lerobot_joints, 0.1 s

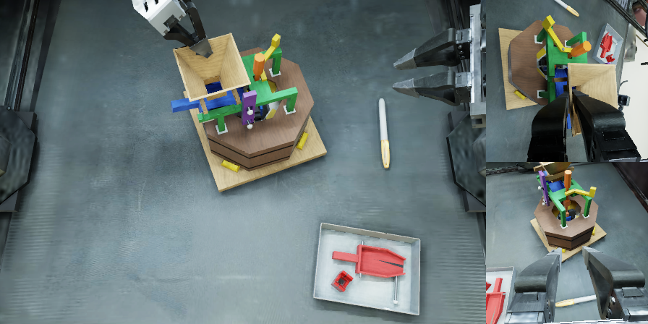R joints -10 -60 60 0 29 2, 42 -214 237, 15 86 -49, 98 -17 -1, 25. L joints 27 -4 15 -37 55 15, 91 50 228, -25 -61 -75, -82 -27 50, 2. Camera -247 -8 722, 33 1 -94, 0 -100 0
{"right_j1.pos": -10.4, "right_j2.pos": -60.2, "right_j3.pos": 60.3, "right_j4.pos": -0.1, "right_j5.pos": 28.5, "right_j6.pos": 1.6, "right_grip.pos": 41, "left_j1.pos": 26.9, "left_j2.pos": -3.9, "left_j3.pos": 15.0, "left_j4.pos": -37.0, "left_j5.pos": 54.7, "left_j6.pos": 14.8, "left_grip.pos": 4}

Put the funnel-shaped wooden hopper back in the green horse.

{"right_j1.pos": -10.9, "right_j2.pos": -59.0, "right_j3.pos": 60.3, "right_j4.pos": 0.4, "right_j5.pos": 27.9, "right_j6.pos": 0.6, "right_grip.pos": 42, "left_j1.pos": 26.3, "left_j2.pos": -3.6, "left_j3.pos": 16.5, "left_j4.pos": -37.7, "left_j5.pos": 53.2, "left_j6.pos": 15.9, "left_grip.pos": 0}
